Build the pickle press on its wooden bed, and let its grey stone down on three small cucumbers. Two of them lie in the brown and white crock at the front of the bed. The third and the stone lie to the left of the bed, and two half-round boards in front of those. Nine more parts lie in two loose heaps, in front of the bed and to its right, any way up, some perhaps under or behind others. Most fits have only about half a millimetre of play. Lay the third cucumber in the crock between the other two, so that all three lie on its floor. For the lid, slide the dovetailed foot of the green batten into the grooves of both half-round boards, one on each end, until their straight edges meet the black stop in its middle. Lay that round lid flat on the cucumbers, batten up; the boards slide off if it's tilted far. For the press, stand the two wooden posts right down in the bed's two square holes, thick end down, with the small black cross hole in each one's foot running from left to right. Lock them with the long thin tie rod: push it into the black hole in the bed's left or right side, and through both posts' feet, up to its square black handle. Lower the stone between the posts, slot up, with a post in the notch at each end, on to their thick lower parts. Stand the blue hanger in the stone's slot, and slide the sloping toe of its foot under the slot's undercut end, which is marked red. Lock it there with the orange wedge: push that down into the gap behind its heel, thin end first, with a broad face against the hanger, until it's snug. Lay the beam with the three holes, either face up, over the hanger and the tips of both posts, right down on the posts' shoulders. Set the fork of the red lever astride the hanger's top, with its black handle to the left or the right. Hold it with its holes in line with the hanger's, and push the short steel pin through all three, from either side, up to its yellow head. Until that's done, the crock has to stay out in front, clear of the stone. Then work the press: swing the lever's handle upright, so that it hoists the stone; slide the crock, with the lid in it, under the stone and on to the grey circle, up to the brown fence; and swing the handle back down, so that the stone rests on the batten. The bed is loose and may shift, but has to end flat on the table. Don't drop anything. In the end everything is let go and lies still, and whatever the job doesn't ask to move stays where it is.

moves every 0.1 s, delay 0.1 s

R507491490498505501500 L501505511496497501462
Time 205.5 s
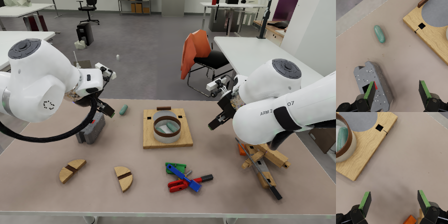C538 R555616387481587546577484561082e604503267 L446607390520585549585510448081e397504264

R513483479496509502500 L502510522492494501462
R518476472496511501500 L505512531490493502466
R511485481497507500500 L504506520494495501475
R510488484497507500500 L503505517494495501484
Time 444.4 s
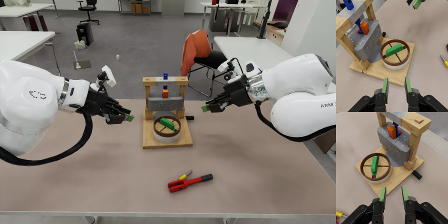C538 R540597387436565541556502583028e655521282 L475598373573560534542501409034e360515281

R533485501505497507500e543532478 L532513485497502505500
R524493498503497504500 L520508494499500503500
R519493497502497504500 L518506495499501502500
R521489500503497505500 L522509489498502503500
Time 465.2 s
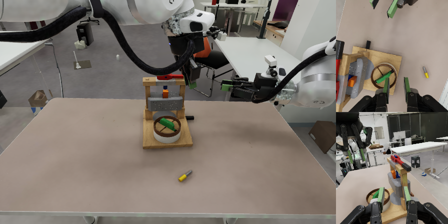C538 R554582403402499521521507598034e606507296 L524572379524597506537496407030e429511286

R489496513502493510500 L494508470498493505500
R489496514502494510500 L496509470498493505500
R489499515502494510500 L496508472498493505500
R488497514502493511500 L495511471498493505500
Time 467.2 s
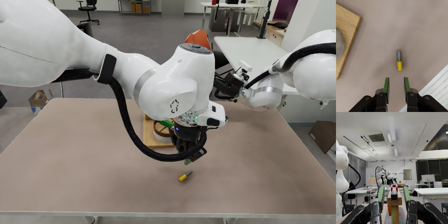C538 R540578420412453493492500600034e599535334 L519617342502600501561500421030e425508280

L499514495
L501512498500498501500
L501508498
L501507499
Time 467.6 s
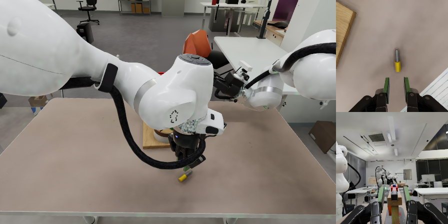C538 R540578420412453493492500600034e599535334 L518622340501600500562500421030e426509279

L500506499
L500507500500498500500
L500507500
L501506500500498501500
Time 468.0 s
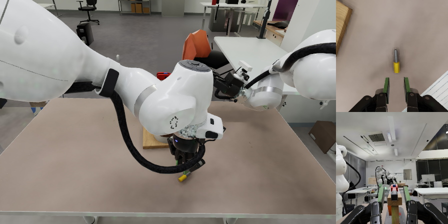C538 R540578420412453493491500600034e599535334 L518625339500600500562500422030e427509279

L501502500
hold
L501499502
L500500502
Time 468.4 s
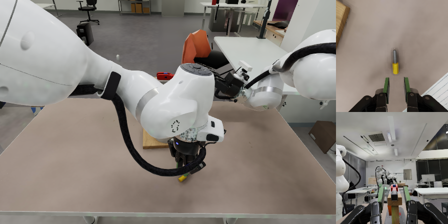C538 R540578420412453493491500600034e599535334 L518626338500600500563500422030e428509279

L500500502
L500499502
hold
hold
hold
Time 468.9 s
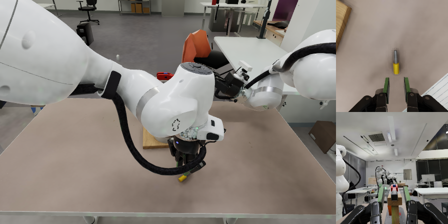C538 R540578420412453493491500600034e598535334 L518626339500600500564500423030e429510278

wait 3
R490503499 L500510500
R480506498 L500521500
R475508498 L500528501
R478508499 L501525500
R486507500 L501516499
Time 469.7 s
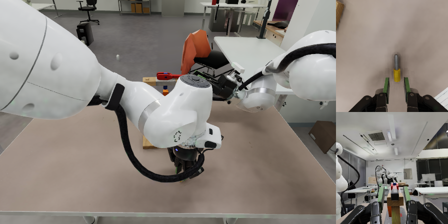C538 R531580419412453493491500600034e596536334 L518635339499600500564501423030e434512277

R489505500 L501513500
R494502501 L500507500
R499500502 L500503500
R501500502500500500466 L500499499499501499470
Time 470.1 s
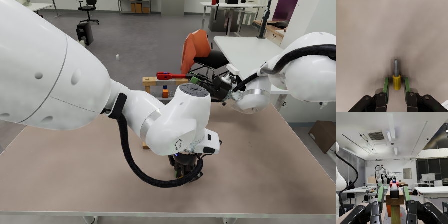C538 R528581418412453493491500600034e595536334 L518639339499600500564501423030e437513277

R501501501500500500466 L500499499499501499469
R500501500500500500470 L500500499500500500473
R500500500501500500480 L500500499500500500482
R500500500501500500484 L500500499500500500486
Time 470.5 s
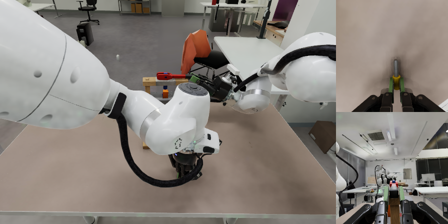C538 R529582419412453493492500600017e595537335 L518639339500600500563500423014e436513277

R500500500500499500484 L499500500500500500486
R500500500500500500484 L500500500500500500486
hold
hold
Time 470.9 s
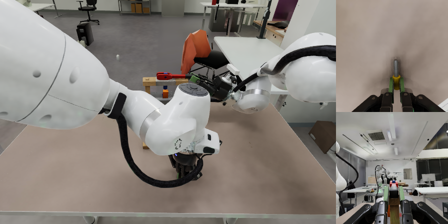C538 R529582419412453492491500600017e595537335 L518639339500600500564500423014e436513277

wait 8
R500498500500500499490 L500492500
R500496500500500498490 L500486500
R500495499 L499485499
R500496499500499498490 L498488499
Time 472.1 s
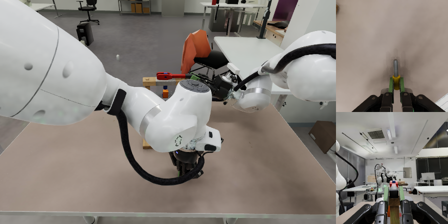C538 R529580419411455492492499600017e595536334 L519634339500600500563500423014e434512278

R500498499 L498491500
R499498500 L499491499
R499497500 L498491499
R499498500500500499490 L499492499
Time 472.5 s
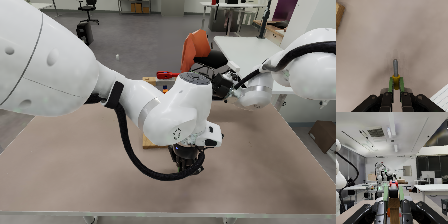C538 R529580419410456492491500600017e595534333 L519631339500600500563500423014e432511278

R499497500 L499492499
R499497499 L499492499
L499495499
L499498499
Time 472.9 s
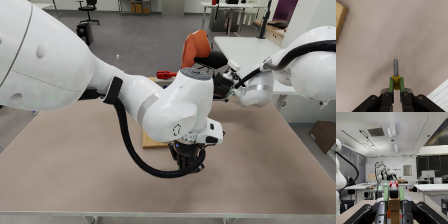C538 R529579419410457492492500600017e595534332 L519629339500600500563500423014e430510278

hold
hold
L495486516500492500490
L491473533500484500490
L488463542500482500490
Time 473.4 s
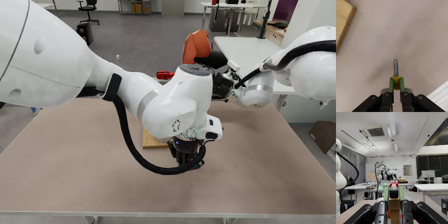C538 R528579418410457492491500600017e595534332 L518626343500600500570500429014e430510279

L489466538499482500490
L491469535500483500490
L491469537500483500490
L491468538499482500490
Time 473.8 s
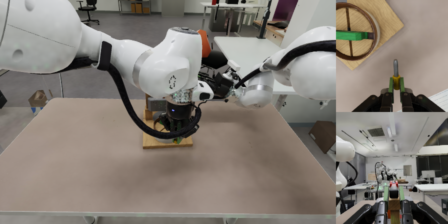C538 R528579418410457492491500600017e595534332 L513611360501600501587499450014e429510282

L491469538499482500490
L491469538500482500490
L492469537500482500490
L491468538499482500490
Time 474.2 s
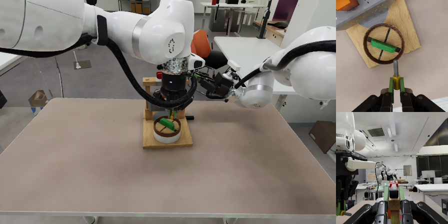C538 R528579418410457492491500600017e595534332 L509598377501600501597499476014e433513285

L492468539499482500490e516513519
L492468538499482500490e515515523
L492467537499483500490
L496481521499491500490
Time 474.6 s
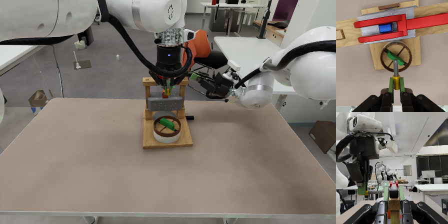C538 R528579418410457492491500600017e595534332 L505584394501600501600498504014e439517292

L502495504
L503503496
hold
L498498500
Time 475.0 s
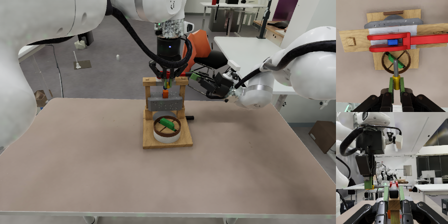C538 R528579418410457492491500600017e595534332 L506582397501600501600499509014e442520295

hold
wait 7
R501502500 L500501503
R501503500 L500501505
R501503500 L500502507
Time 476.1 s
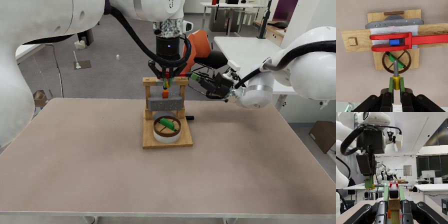C538 R529579418410457492491500600017e595534333 L505582397501600501600499508014e441520295

L501502506
L501501506
L501500507
L501499506
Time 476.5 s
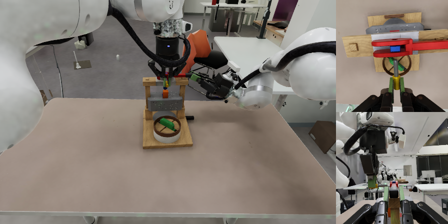C538 R529580418410457492491500600017e595534333 L505582400501600501600499509014e442522297

L501500506
L501500507
L500500506
L501500506
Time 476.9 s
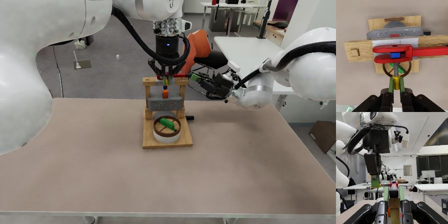C538 R529580418410457492491500600017e595534333 L504582403501600501600499509014e444523299

L500500506
L500500507
R500500501 L500500507
L500500507
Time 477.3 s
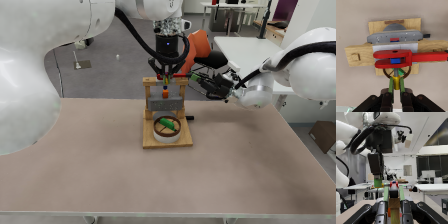C538 R529580418410457492491500600017e595534333 L505582404501600501600499508014e444525301

L500500507
R500500502 L500501507
R500500502 L500501507
R500500503 L500501506
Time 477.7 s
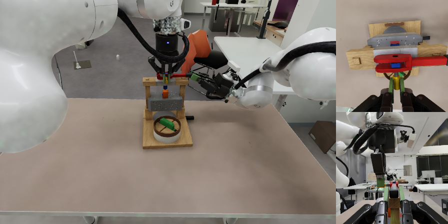C538 R529580419410457492491500600017e595534333 L504582407501600501600499509014e445526303

L499501507
L499501507
L500501507
L500501506
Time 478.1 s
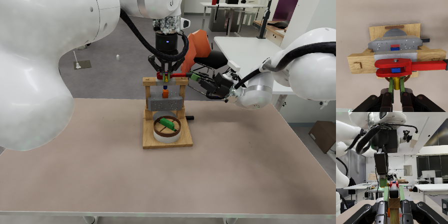C538 R529580419410457492491500600017e595535333 L504582409501600501600499509014e446528305

L500501507
L499501507
L500501504
L500501503
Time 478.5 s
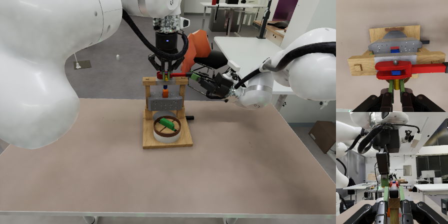C538 R529580420410457492492500600017e595535333 L504582411501600500600499508014e446530307

L500501503
L500501503
L500501503
L500501502
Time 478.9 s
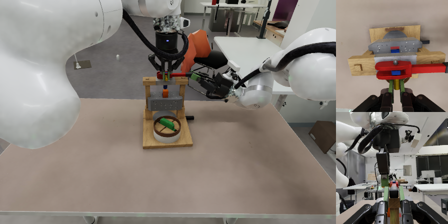C538 R529580420410457492492500600017e595535333 L504582411501600500600499508014e446530307

L500501502
L500501502
hold
L500501501
L500501501500500500514
L500501501500500500514
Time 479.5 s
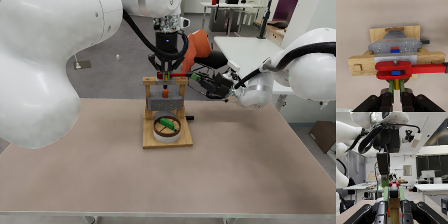C538 R529580420410457492491500600017e595535333 L504582411501600500600499508014e446530307

L500501501500500500514
R500500502 L500500499500500500507
hold
hold
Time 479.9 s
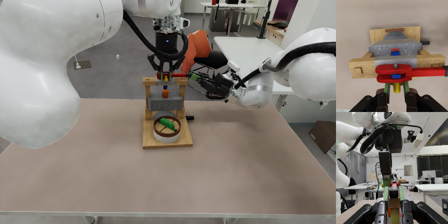C538 R529580419410457492491500600017e595535333 L504582412501600501600499508028e446530307

hold
hold
hold
hold
hold
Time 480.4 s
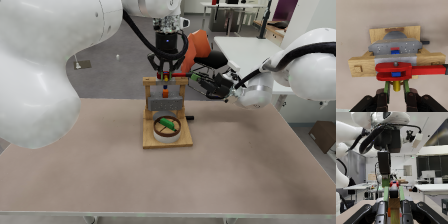C538 R529580419410457492491500600017e595535333 L504582411501600500600499509028e446530307

L500489500
L501478499
L500467499
L501467501
L501482502
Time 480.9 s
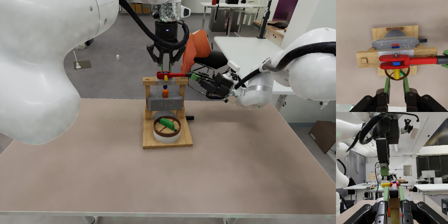C538 R529580419410457492491500600017e595535333 L504572410501600501600499509028e445531309

L501496501
L502504501
L502502501
L501500501
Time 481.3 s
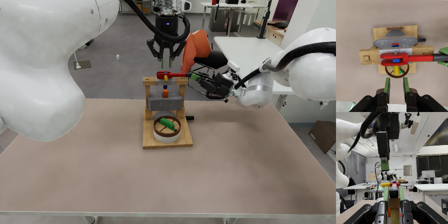C538 R529580419410457492491500600017e595535333 L504569411501600500600499509028e445533313

hold
hold
hold
hold
hold
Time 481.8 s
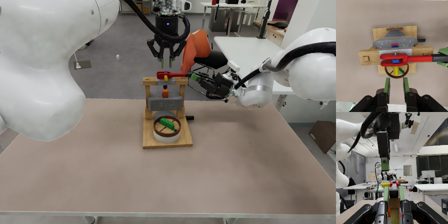C538 R529580419410457492491500600017e595535333 L504569411501600500600499509028e445533312

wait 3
L501507493503500500512
L501511490504500501512
L501520480508500501509
L500524478510500501500
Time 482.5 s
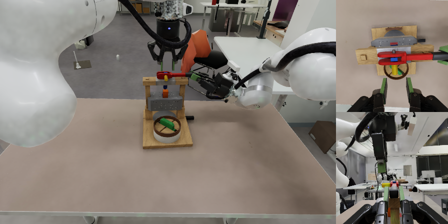C538 R529580419410457492491500600017e595535333 L505573408500600506600499509040e444526303

L498521482508501501500
L499521480508500501500
L498520483510499501500
L501529473511501501500
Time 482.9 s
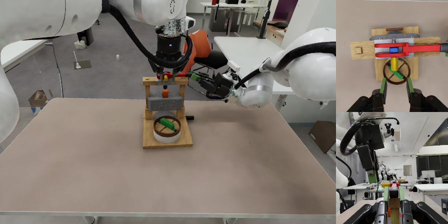C538 R529580419410457492491500600017e595535333 L506580401499598518600499509040e439517290

L499521481507501501500
R500495499500500495490 L497518486507500501500
R499491498500500490490 L498520482509500501500
R499488497500499488490 L503530471511500501500
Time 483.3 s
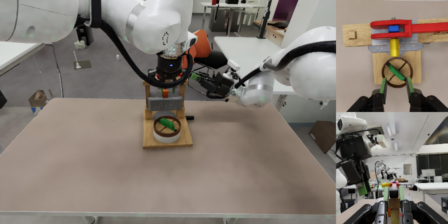C538 R529579419408461492491500600017e595533332 L506588394498595530600500509040e431511283

R499493498500499493490 L500521482508500501500
R499495499501500493490 L498517486508500501500
R498492499501500490490 L500520481509500501500e478495505
R497486499501500486490 L503530471511501501500
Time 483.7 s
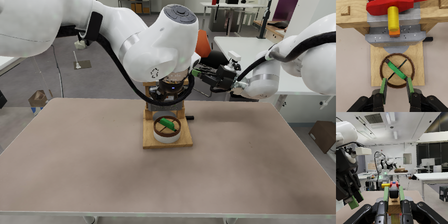C538 R528575419403476492491501600017e595526326 L507599384496590544600500509040e422508281

R498490498501500491490 L500520484507501500500
R498492498501499493490 L500518485507501500500
R498491499501499491490 L501522480509500501500
R496486499501499487490 L503530471511501502500
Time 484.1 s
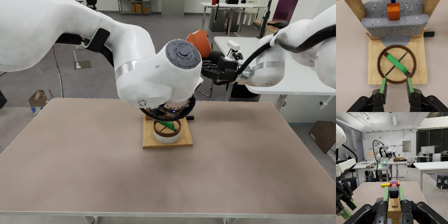C538 R527571419401490491491501600017e595521320 L507607376495583556600500510040e419507282

R497488498501500491490 L502520481507501501500
R496490498501500491490 L501517486507500500500
R495490499501499488490 L500523483509500501500
R494486499502499486490 L502529476510501502500
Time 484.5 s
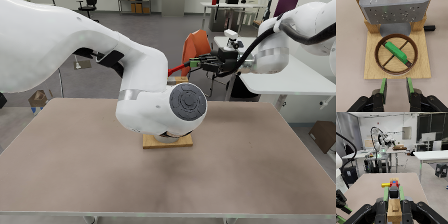C538 R526567418400503492492501600017e595517314 L508614370494577564600500510040e420507280

R491483498502500485490 L503524489507501501500
R491484498502500483490 L500517503
R488482498502500479490 L496517512
R487483499502499480490 L497517512
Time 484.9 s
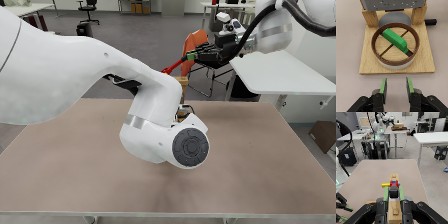C538 R521559418405531492492501600017e595513307 L508624368494571570600500510040e430510275

R487486499502499481490 L499517511
R486487499502500480490 L500516512
R485488498502500480490 L500510506
R484489498502500480490 L500504500
